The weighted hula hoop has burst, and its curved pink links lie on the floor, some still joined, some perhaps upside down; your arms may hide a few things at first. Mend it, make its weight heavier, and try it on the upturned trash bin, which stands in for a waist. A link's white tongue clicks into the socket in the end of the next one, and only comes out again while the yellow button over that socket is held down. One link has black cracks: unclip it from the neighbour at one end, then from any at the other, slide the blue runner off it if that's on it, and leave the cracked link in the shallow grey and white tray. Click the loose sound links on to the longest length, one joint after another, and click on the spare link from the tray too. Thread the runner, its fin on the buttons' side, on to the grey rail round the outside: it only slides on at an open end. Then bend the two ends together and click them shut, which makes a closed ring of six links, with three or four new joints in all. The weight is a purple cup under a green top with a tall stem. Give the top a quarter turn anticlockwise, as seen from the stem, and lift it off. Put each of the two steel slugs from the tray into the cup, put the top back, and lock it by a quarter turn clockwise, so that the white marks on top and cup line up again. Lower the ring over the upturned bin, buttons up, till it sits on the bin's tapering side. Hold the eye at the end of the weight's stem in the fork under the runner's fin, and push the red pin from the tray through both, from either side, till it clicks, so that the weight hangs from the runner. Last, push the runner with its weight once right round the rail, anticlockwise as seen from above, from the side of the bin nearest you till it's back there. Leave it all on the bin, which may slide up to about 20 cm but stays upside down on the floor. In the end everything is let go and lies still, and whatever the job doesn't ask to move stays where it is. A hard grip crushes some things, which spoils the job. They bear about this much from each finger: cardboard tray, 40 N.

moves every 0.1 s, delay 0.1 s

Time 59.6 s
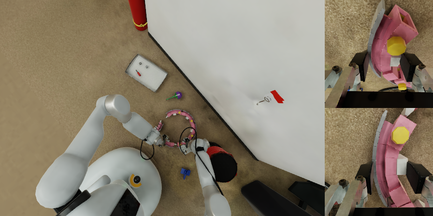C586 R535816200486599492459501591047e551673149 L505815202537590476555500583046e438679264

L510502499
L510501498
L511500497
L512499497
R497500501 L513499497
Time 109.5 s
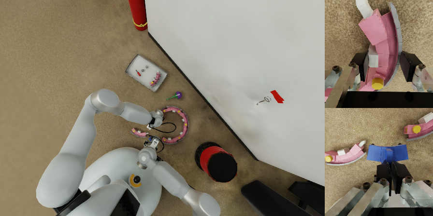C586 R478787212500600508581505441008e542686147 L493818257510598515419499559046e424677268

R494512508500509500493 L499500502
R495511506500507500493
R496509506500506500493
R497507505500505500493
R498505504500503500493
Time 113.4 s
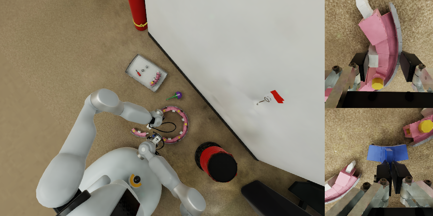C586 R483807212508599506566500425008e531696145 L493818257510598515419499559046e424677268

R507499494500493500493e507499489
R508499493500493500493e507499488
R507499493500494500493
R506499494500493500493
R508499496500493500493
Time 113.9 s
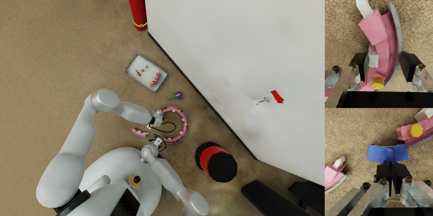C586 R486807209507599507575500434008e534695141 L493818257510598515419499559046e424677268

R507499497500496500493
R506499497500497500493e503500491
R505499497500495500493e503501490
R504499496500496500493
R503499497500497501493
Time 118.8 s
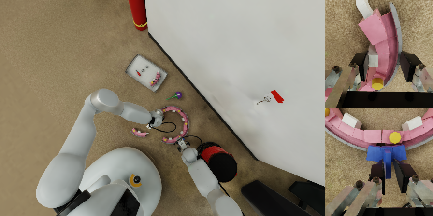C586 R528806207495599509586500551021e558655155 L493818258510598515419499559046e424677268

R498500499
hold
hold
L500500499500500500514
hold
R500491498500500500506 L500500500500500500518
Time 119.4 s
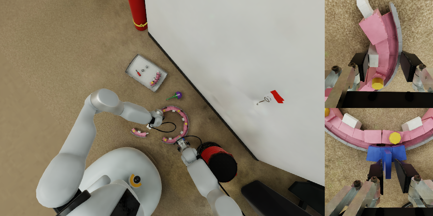C586 R528806207495599509586500551023e558654156 L493818258510598515419499559052e424677268

R501482498500499500506 L500500500500500500510
R500477499500495500513 L500497499500500500505
R497476500500492500510 L500495499
R493486499499486500515 L498484498500501500500
R491496499499482500511 L497474496
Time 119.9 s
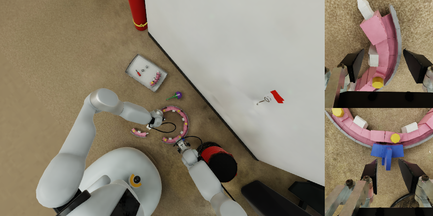C586 R526797206494599508579500561039e560647156 L492815257509598516419498559065e423675269

R489501501500481500515e495499510 L492471490499506500500
R491502501500481500511e496501507 L489473484499510500500
R489502502500482501515 L481483481499515501500
R488503503500481501511 L478492477498519501500
R492503502500481500511 L475496477498519501500
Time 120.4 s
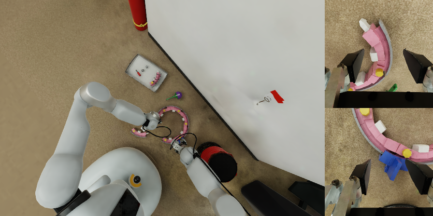C586 R518798205489599505553502585062e557646162 L484805250511599513433498574065e416668274

R493502502500481500507e498506501 L476496478499519501500
R492502502500481500505e500509496 L476497478499519500500
R489503503501483502500 L476497477499519500500e485495502
R487503503501482502500 L474497478499519501500e485495502
R490503501500481501500 L475497476498519500500
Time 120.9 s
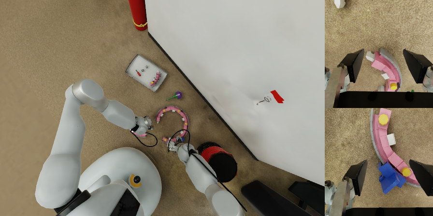C586 R513799205486599502524501597068e555647165 L473803241514599509460498592065e411664276

R493502502501483501500e500509496 L474498477499519500500
R496501503501486500500e505513488 L474497479499519500500
R495502501500494501500 L475497477499519500500
R495501503501497501500 L475497479499519500500
L475497478499518500500
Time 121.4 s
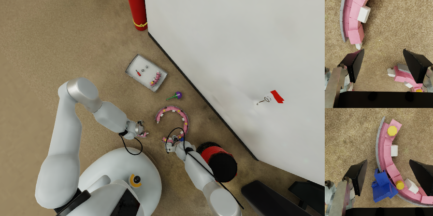C586 R509799205485599500500500600068e554651165 L459802229517598501498499600065e406661277

Re506511486 L478497482500516500500
Re507513482 L484498485499512500500
L488498489499509500500e493499500
L489498492500508499500e493499499
R502499500 L489499490500507499500
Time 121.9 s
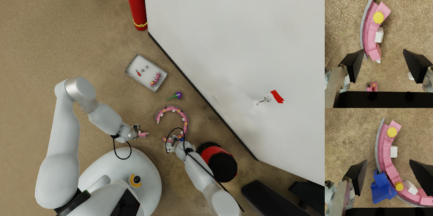C586 R509800205485599500500500600068e555654161 L451801223518598498520499598065e405659277

R502499500e505511484 L490499491499506500500
Re505513482 L493499494499505500500
R497501499 L496499497500503500500
R500500500 L495500496500503500500
L495500496500504500500
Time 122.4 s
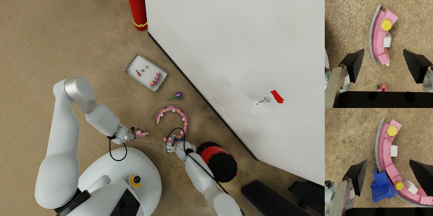C586 R509800205485599500500500600068e556656158 L447800220519598496527499596065e404658277

Re503510488 L493499495500505500500
Re503511486 L496499496500503500500
L498500498
hold
hold
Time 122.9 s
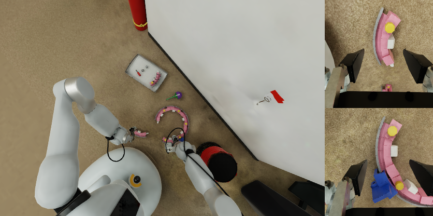C586 R509800205485599500500500600068e557658155 L446800219519598495531499595065e404658278

hold
hold
hold
hold
hold
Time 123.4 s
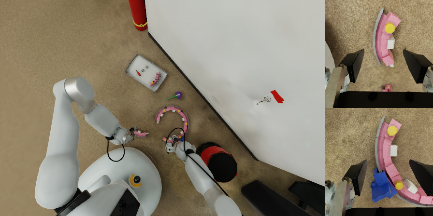C586 R509800205485599500500500600068e556659155 L445800219519598495531499595065e405659277

R499505500 L501505499
R498510500499500501500 L502510499
R496520500 L504519499
R497524500 L505524499
R497519498e492521495 L504518500
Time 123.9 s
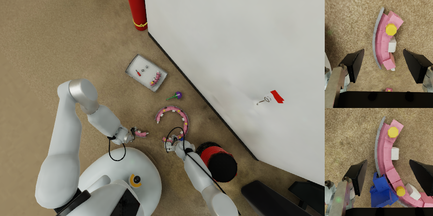C586 R508805205484599499500501600068e555662155 L446806219518598495531499595065e407662276

R499516499e493519493 L503515500
R498514501 L503514499
R498513501 L503513499
R499511502 L503511500
R500508502e495512494 L502508500
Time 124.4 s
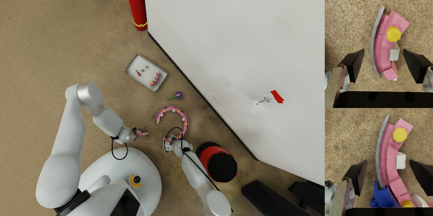C586 R507813205484599499500501600068e551670154 L448814219518598495531499595065e411668274

R500507501e496512493 L502506499
R498507501 L502507499
R499507500 L503507498
R500506501 L501506499
R500504502500499500475 L501504499500501500478
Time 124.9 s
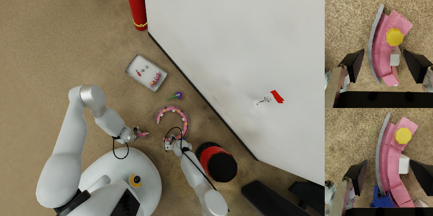C586 R506816204484599499500501600068e549674152 L448817218518598495531499595065e412670273

R500503502500499500475e497509494 L502503499500501500478
R500502501500500500460e498508492 L501502499500500499462
R498501500500501501473 L500501499500500500473
R499501499500500500475 L500501499500500500475
R499501499500500500475 L500501499500500500475
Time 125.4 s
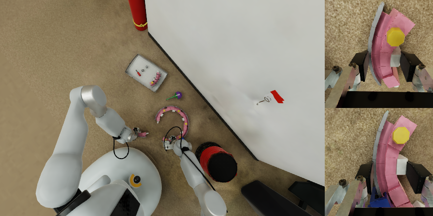C586 R506817205484599499499501600047e548676151 L449818218518598495532499595046e413670273

R499501499500500500475 L500501499500500500475
L500501499
L500501499
L500501499
L500501499
L500501499
L500501499
L500501499
L500501499
L500501499
L500501499
L500501499
L500501499
L500501499
L500501499
L500501499
L500501499
L500501499
L500501499
L500501499
L500501499
L500501499
L500501499
R499500499 L500496499
R499499499 L500492499
R500498499 L502481500500501500490
R500496499499500501490 L503472502
R501496500 L510472502500506499490
R502496502e500504494 L515476501500510500490
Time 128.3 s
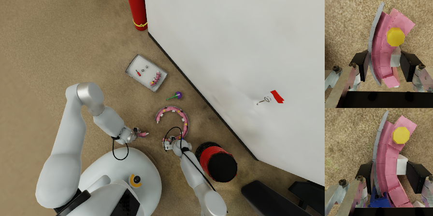C586 R506816204484599498499502600047e549676150 L450809219518598495536499593046e413665275

R502497503e500505492 L523485502500514500490
R500498503 L528492501500517500490
R499498503 L530497504500517500490
R501498502 L530498506500517499490
R501498502 L528498507501517499490
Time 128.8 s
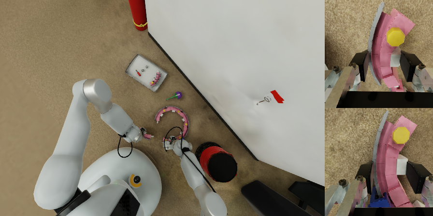C586 R506816204483599498500502600047e549677149 L461804219515598489558500581046e423660277

R500499502 L523498506501515500490
R500499502e498506494 L518499505500511500490
Re498506493 L514499505500509500490
L512499504500508500490
L512499502500506499490
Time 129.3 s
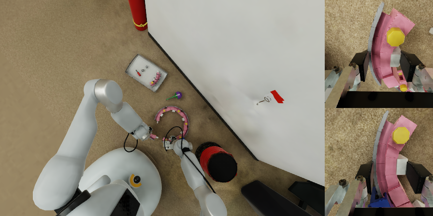C586 R507815205483599498500502600047e549678147 L470804221512598486576500565046e435656277

L510500502500505499490
L507500502500505500490
L506499502500503500490
Re498506494 L506499502500503499490
Re498506493 L507499501500505499490
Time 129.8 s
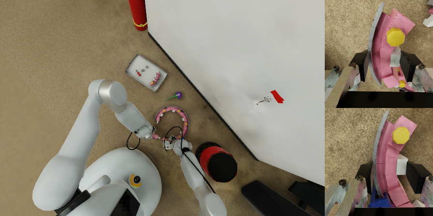C586 R507815205484599498499502600047e548679147 L474804222512598485580500560046e440655276

L507499501500505500490
L505499501
L502500501
hold
hold
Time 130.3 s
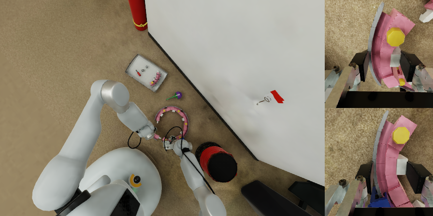C586 R506815205483599498499502600047e548680146 L475803222511598485582500557046e442654275

hold
hold
L502506500
L504513500
L505522499500501501490
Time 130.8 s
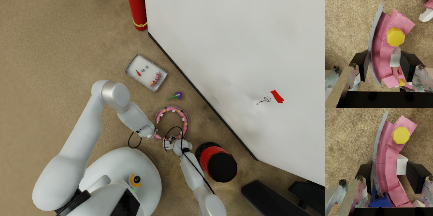C586 R506815205483599498499502600047e548680146 L476806222511598485583500556046e443656274

L506527498499502501490
L508523498
L505518500
L507509497
L509503495
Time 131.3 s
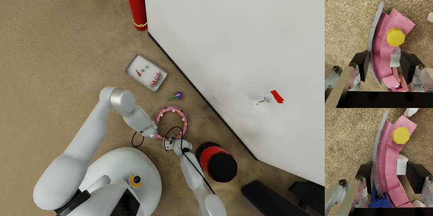C586 R506815205483599498499502600047e548680146 L478815221510598484584501555046e447663270

L512501494
L512501494
L511500494
L512500493
R498499501 L512500493
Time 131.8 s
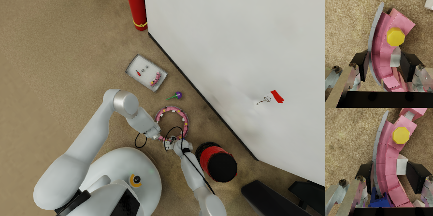C586 R507816204484599498500502600047e548680145 L483816219509598484584501555046e450664268

R498499501 L511500493
R498499501 L507499495
R498499501 L506499496
R498499501 L506499497
R498500501 L505499497
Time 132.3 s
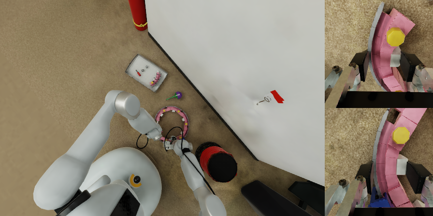C586 R507816204484599498500502600047e548680145 L484816218509598484584502555046e451665267

R498500501 L502498499
R498500501 L498498500
L499499500
L498499501
L496499502
L494499504
R502500500 L494499503
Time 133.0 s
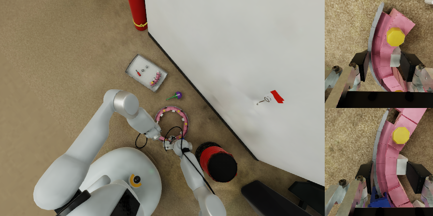C586 R506815205483599498499502600047e548680146 L483816219510598483584501555046e450664268

R503500499 L493500504
R503501499 L492500505
R503501499 L493500504
R504501498 L494501504
R504501498 L495501503
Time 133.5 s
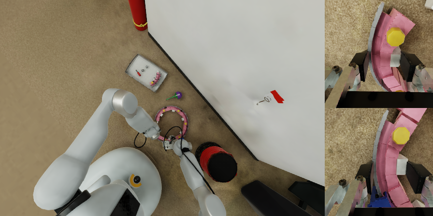C586 R505815205483598498499501600047e548680146 L482815219511598483584500555046e449664269

R504501498 L495501503
R504501498 L494501503
R504501498 L494501503
R503501498 L495501503
R503501498 L495501503
R503501498 L495501503
R503501498 L495501503
R503501498 L495501503
R503501498 L495501503
R503501498 L495501503
R503501498 L495501503
R503501498 L495501503
R503501498 L495501503
R503501498 L495501503
R503501498 L495501503
R503501498499500499514 L495501503501500501514
R503501498 L495501503
R502501499500500500496 L496501502500500501496
R494498503501499501491 L503499498499500500490
R494498502500499501493 L504499498500500500492
